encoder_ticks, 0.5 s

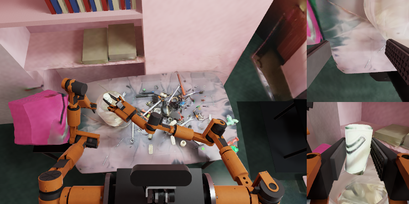R joints 156 -103 -160 -74 11 40 47, 523 271 348, 64 74 -21, 76 -66 1, 32. L joints -127 -91 101 -110 -13 145 -22, 464 391 291, 1 -2 -100, 3 -100 2, 72. Camera -29 22 1453, 43 0 -90, 0 -100 0
3823,875,223,1206,2175,2507,2579,32,604,1017,3199,796,1905,3699,1799,72

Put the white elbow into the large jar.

3742,872,280,1247,2162,2452,2491,0,604,1017,3199,796,1905,3699,1799,72
